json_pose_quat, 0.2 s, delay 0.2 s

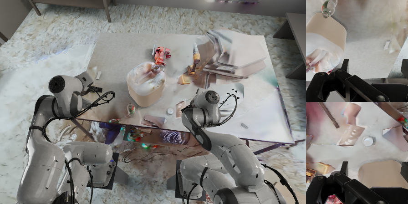R 371 -244 362, 29 11 -95, -53 85 -6, 89. L 349 360 509, 49 -1 -87, 2 100 0, 89. Camera -140 -33 1358, 47 3 -88, 11 -99 2
{"right": {"position": [0.371, -0.244, 0.362], "rotation": [0.157, -0.275, 0.949, 0.012], "gripper": 0.089}, "left": {"position": [0.349, 0.360, 0.509], "rotation": [0.253, 0.008, 0.967, -0.005], "gripper": 0.089}}

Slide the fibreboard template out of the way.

{"right": {"position": [0.390, -0.199, 0.301], "rotation": [0.111, -0.397, 0.911, 0.005]}}
